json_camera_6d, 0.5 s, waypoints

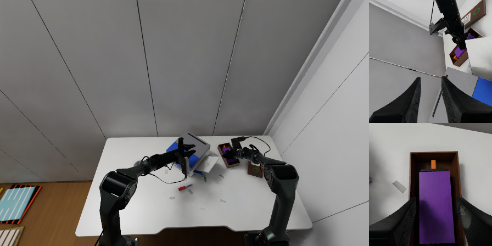R 295 193 1082, -17 15 98, 96 -18 19, 56. L 48 136 892, 84 -23 49, 6 94 33, 27. Camera 985, 2 -67 -74
{"right": {"position": [0.295, 0.193, 1.082], "rotation": [-0.204, -0.973, 0.110, 0.965, -0.181, 0.191], "gripper": 0.056}, "left": {"position": [0.048, 0.136, 0.892], "rotation": [0.534, 0.249, -0.808, 0.064, 0.941, 0.332], "gripper": 0.027}}

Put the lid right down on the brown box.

{"right": {"position": [0.430, 0.216, 1.044], "rotation": [0.188, -0.947, 0.262, 0.981, 0.168, -0.099], "gripper": 0.100}, "left": {"position": [0.048, 0.136, 0.892], "rotation": [0.535, 0.249, -0.807, 0.065, 0.940, 0.334], "gripper": 0.028}}
